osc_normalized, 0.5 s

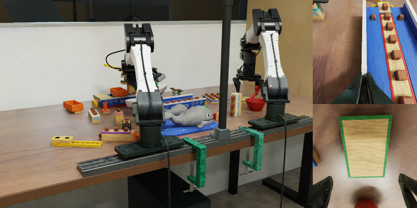R 360 -460 51, 0 0 -100, -44 -90 0, 88. L 470 -38 49, 4 -80 -60, -100 -4 -1, 7. Camera -784 651 379, 86 -46 -24, -47 -88 0

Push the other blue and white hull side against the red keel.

[0.000, 0.000, 0.000, 0.000, 0.000, 0.000, -1.00, -0.005, 0.002, -0.009, -0.005, 0.010, 0.002, 0.39]
